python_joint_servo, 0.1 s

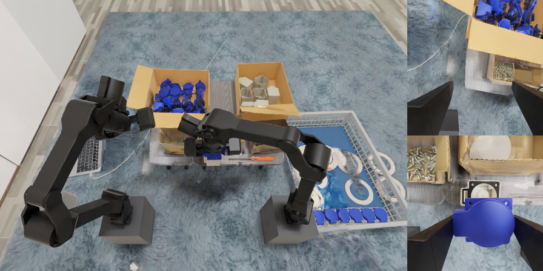R joints 63 102 87 -69 13 61, 193 -14 119, 25 -2 -97, 2 -100 2, 59. L joints -15 61 71 -72 0 -25, 227 246 228, 47 -13 -87, 12 -97 21, 69. Camera -197 15 822, 55 0 -84, 0 -100 0
right.servo_j([1.106, 1.787, 1.511, -1.196, 0.234, 1.065])
right.gripper.move(0.059)
left.servo_j([-0.269, 1.057, 1.243, -1.252, 0.006, -0.445])
left.gripper.move(0.069)

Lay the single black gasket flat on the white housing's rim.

right.servo_j([1.094, 1.795, 1.508, -1.181, 0.234, 1.051])
right.gripper.move(0.048)
left.gripper.move(0.068)
